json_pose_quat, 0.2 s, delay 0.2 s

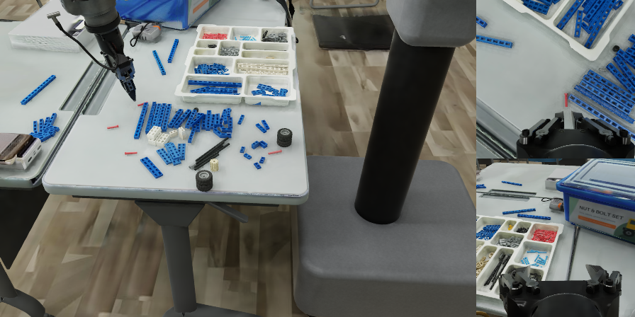R 290 -334 122, 78 19 -60, 23 -97 -1, 88. L 617 93 31, -14 -10 -98, -59 81 1, 12. Camera 326 934 568, 5 -77 -64, -100 -7 0
{"right": {"position": [0.290, -0.334, 0.122], "rotation": [0.058, -0.888, -0.103, -0.444], "gripper": 0.088}, "left": {"position": [0.617, 0.093, 0.031], "rotation": [0.085, 0.311, -0.946, 0.025], "gripper": 0.012}}

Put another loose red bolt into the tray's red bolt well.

{"left": {"position": [0.611, 0.089, 0.024], "rotation": [0.081, 0.315, -0.945, 0.027]}}
